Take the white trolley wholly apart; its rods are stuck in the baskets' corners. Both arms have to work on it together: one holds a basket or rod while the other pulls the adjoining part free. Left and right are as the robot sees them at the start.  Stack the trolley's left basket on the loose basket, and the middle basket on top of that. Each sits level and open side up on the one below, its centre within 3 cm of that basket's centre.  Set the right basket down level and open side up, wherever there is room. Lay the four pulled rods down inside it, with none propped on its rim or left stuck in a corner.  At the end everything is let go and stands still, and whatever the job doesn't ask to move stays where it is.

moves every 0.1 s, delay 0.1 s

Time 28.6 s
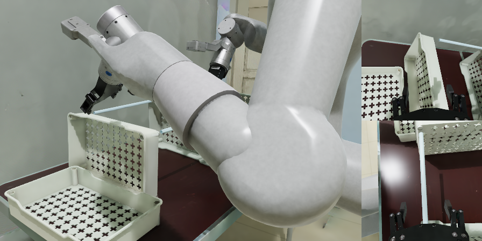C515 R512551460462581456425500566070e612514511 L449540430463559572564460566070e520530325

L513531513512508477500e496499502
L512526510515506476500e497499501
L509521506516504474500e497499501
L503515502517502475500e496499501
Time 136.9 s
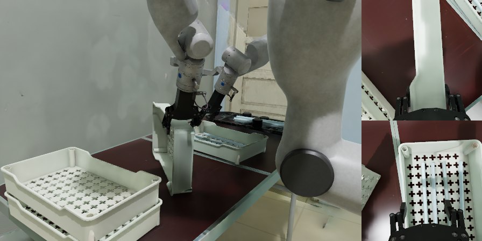C515 R520574519465587535572500570069e613488523 L498561442486591540597504525058e478448364

R501499501
hold
hold
hold
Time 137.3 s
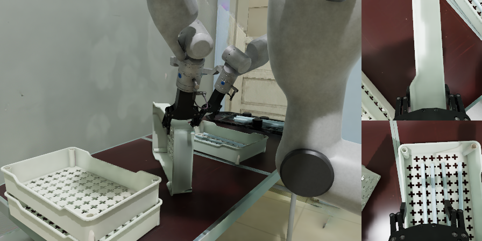C515 R521574519465587536572500570069e614488523 L498561442486591540597504525058e478448364

hold
L500499500500500500514
L500498500500500500514
L500477500500500500512e500496482
L499457501e503486472
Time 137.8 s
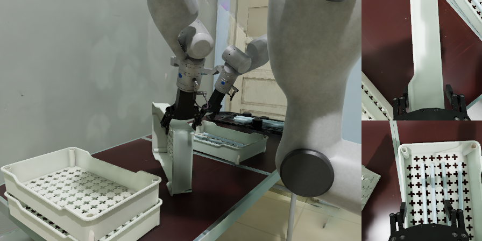C515 R521574519465587536572500570069e614488523 L498559442486591539597504525069e478448363

L496467504
L496488503
L498499500
L498499500
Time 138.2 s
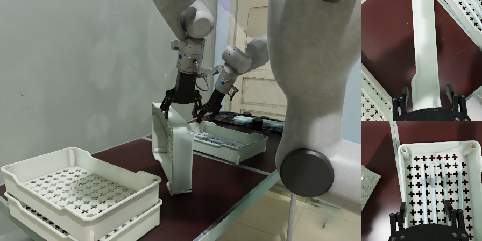C515 R521574519465587536572500570069e614488523 L498550442486591540597504525070e479445357

L498499500
L498499500
L498499500
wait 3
L498500504501501499500e499501499
L493502512502501496500e498506499
L486505521504501493500e496512499
L479506526505500491500e495516499
L473508525505500490500e494518499
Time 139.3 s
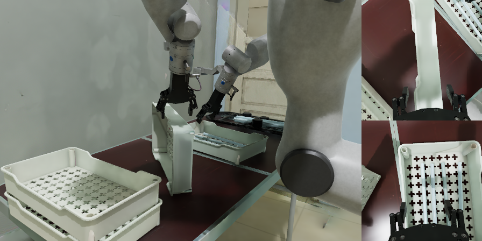C515 R521574519465587536572500570069e614488523 L495551448494590544597496523070e478448356

L470509521504500490500e495519499
L471510513503499491500e495518499
L476508507502499493500e497515498
L485506503501499495500e498510499
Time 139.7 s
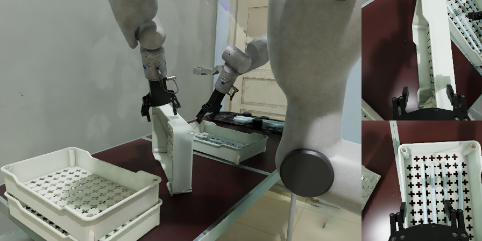C515 R521574519465587536572500570069e614488523 L484554456506587549596481521070e476454356

L493502502e499504500
L498501500
hold
hold
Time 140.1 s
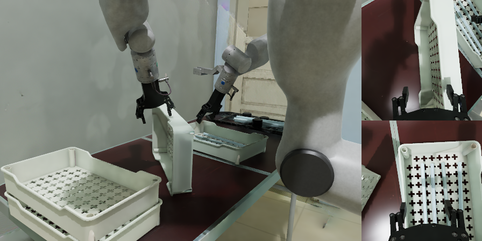C515 R521574519465587536572500570069e614488523 L481555456509586549595478522070e475457356

hold
L501501501e500501501
L503503503501501496500e499506501
L506504506502501491500e498512502
L508506509502500488500e497517502
L510506511503500485500e497522503
L512506511505500481500e498526502
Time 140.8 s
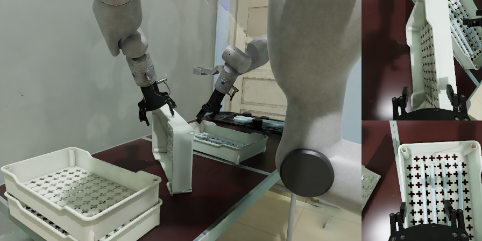C515 R521574519465587536572500570069e614488523 L485556460524582552590461520070e475463356

L511505510506499479500e499529502
L509504509506498477500e500532502
L507502507506497476500e501535501
L504501504507496475500e503536500
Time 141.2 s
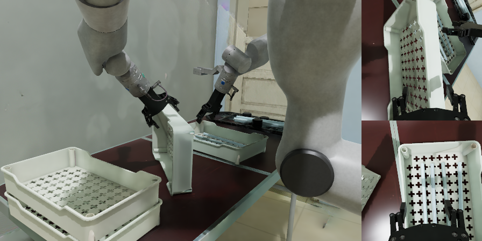C515 R521574519465587536572500570069e614488523 L489557463545567559574435517070e474473357

L500499502507495475500e505536500
L496500498507494475500e506535499
L493498496508493476500e508533499
L490500493507493478500e508530498
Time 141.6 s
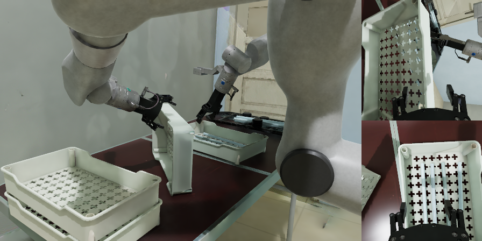C515 R521574519465587536572500570069e614488523 L489555463561539569544411512070e476487356

L488499492506493481500e509527498
L488500491505493484500e509523497
L489500491505494486500e508519497
L491502492504495490500e506514498
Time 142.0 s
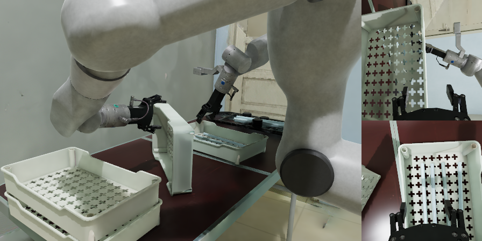C515 R521574519465587536572500570069e614488523 L484553460561516578518402506070e479497355

L495502496502497494500e504508499
Le502503500
hold
hold
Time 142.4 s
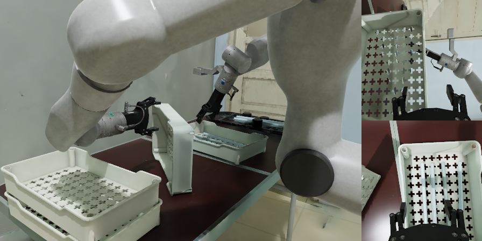C515 R521574519465587536572500570069e614488523 L482554458559509580511401504070e481501354

hold
hold
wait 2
L511502515501500500500e501503509
L532506544502500499500e504508527
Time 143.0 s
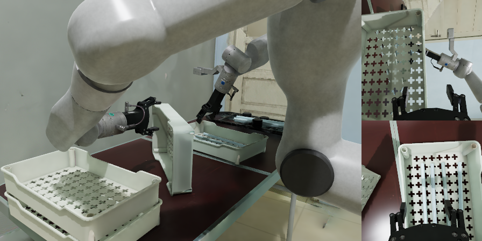C515 R521574519465587536572500570069e614488523 L482554459559509581511401503070e481501356

L541507550502500498500e506509532
L526504525e504505517
L507503504
hold
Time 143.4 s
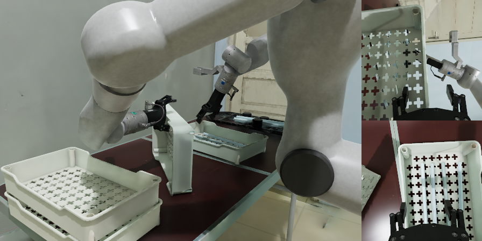C515 R521574519465587536572500570069e614488523 L493555473558506581509400501070e482503364

hold
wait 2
L500501500500500500460
L501500500500500500460
L501500500500501500460
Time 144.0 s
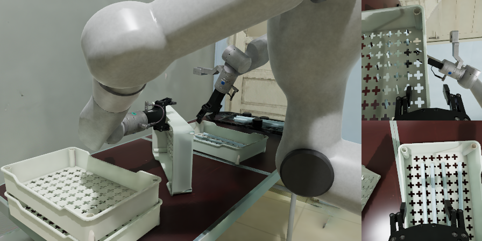C515 R521574519465587536572500570069e614488523 L493555473558506581509400501039e483503364

L501500500500501500462
L500500501500500501473
L500499500500500500490
L500500499500500500495
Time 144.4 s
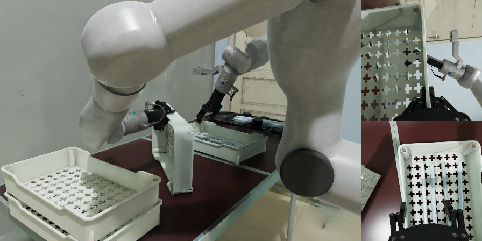C515 R521574519465587536572500570069e614488523 L493555473559506581509400501006e483503364

L499501499500500500495
L499500500500500500495
hold
hold
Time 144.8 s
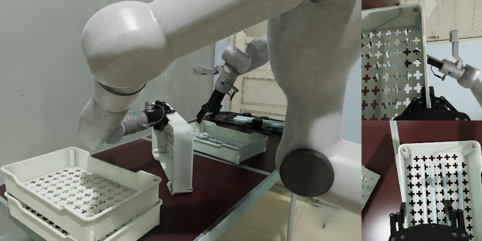C515 R521574519465587536572500570069e614488523 L493555473559506581509400501006e482503364

hold
L501501501500500501495e500499500
L502501503499501503495e498497500
L505501506497502507495e496493500
L507501508496503510495e494488500
L507501508495503513495e493485500
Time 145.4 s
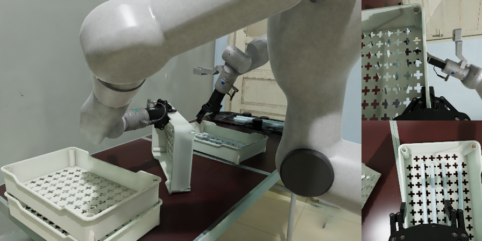C515 R521574519465587536572500570069e614488523 L494555475560512579516401503006e482501364

L505501509495503516495e492482499
L505500509494503517495e492480500
L503499509494502519495e492478500
L501496509494502521495e492476499
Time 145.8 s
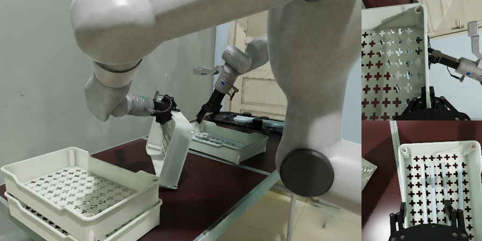C515 R521574519465587536572500570069e614488523 L496557480556536575542410512006e478493365

L499492508494501521495e493474499
L497488508495501522495e493473499
L495486506496500522495e494472499
L493484504497499522495e495472498
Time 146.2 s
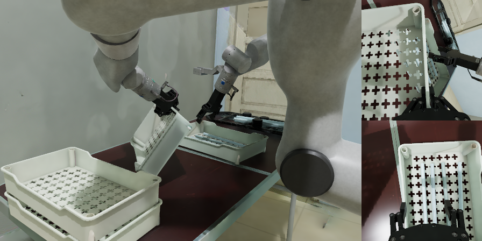C515 R521574519465587536572500570069e614488523 L495556482543557570566427519006e476484365

L491482501496498521495e496473497
L490480499497498520495e497474497
L490479498498498519495e498475497
L490480496498497518495e499477497
